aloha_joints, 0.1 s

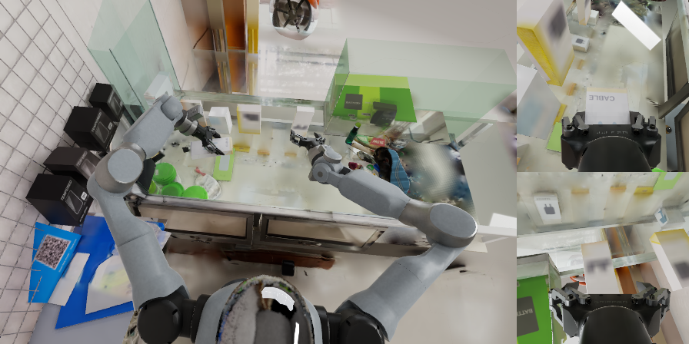R joints -146 -48 97 100 -55 -3 -38, 698 -120 124, 84 23 -49, -12 97 23, 101. L joints 137 57 -61 -52 -83 3 67, 631 213 54, 7 -56 -82, -97 -22 7, 72. Camera 43 18 1038, 44 3 -90, 9 -100 1
[2.391, 0.994, -1.066, -0.912, -1.450, 0.052, 1.175, 0.71, -2.550, -0.839, 1.691, 1.738, -0.968, -0.045, -0.662, 0.99]

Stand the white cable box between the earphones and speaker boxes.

[2.393, 0.981, -1.096, -0.924, -1.514, 0.102, 1.203, 0.31, -2.562, -0.755, 1.703, 1.781, -0.948, -0.033, -0.561, 1.00]
